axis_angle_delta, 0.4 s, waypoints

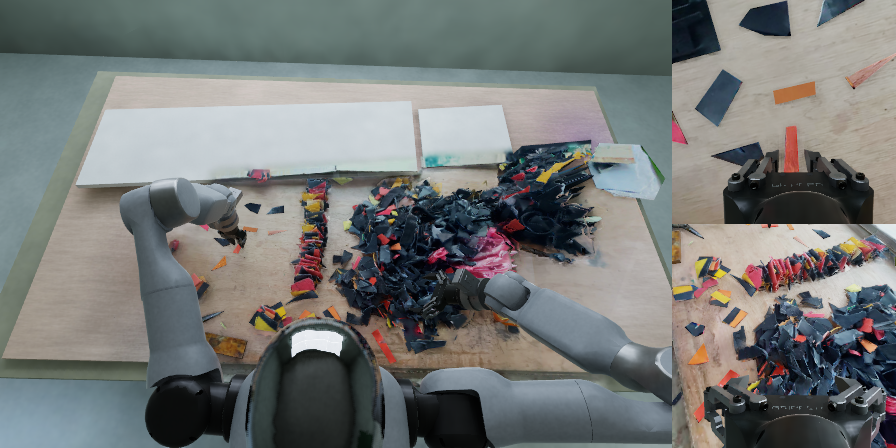R 315 -255 168, 26 52 -82, 90 -43 1, 101. L 518 314 14, 1 0 -100, -34 -94 0, 31. Camera -15 -10 1230, 46 -1 -89, 2 -100 2

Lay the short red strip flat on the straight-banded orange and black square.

right position: 0.0 0.0 0.0; rotation: 0.81 0.15 -0.57 0.1; gripper: 10.1
left position: 0.1 0.1 -0.4; rotation: 0.84 -0.38 0.39 0.1; gripper: 3.2
